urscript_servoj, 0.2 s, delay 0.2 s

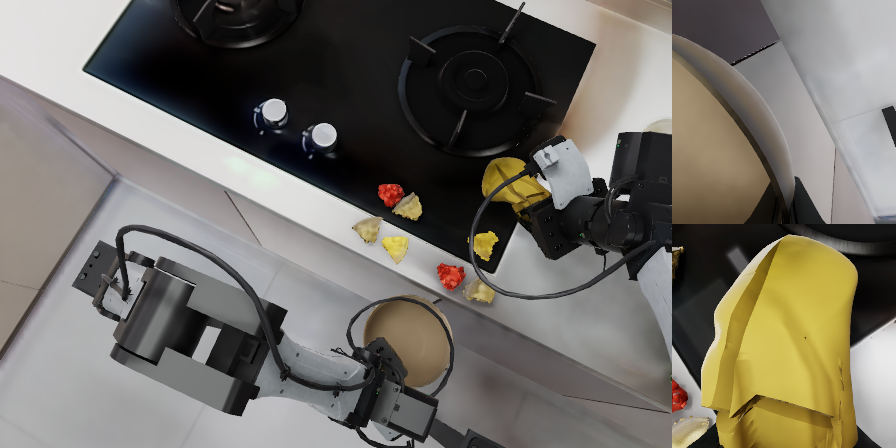R joints 18 96 70 -44 -18 -34, 338 -147 109, 21 39 -90, 82 -57 -5, 35. L joints -87 122 63 -25 -14 33, 62 -49 -69, 24 -9 -97, -84 47 -26, 5. Camera 44 10 813, 22 11 -97, 44 -90 0
servoj([0.3181, 1.6724, 1.2157, -0.7734, -0.3063, -0.5872]) # right
rq_move(163) # right
servoj([-1.5104, 2.1224, 1.0911, -0.4304, -0.2367, 0.5779]) # left
rq_move(241) # left

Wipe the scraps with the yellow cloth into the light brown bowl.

servoj([0.2990, 1.7126, 1.3267, -0.8293, -0.3710, -0.7481]) # right
rq_move(175) # right
servoj([-1.4689, 2.1332, 1.1026, -0.3533, -0.2801, 0.6590]) # left
rq_move(252) # left
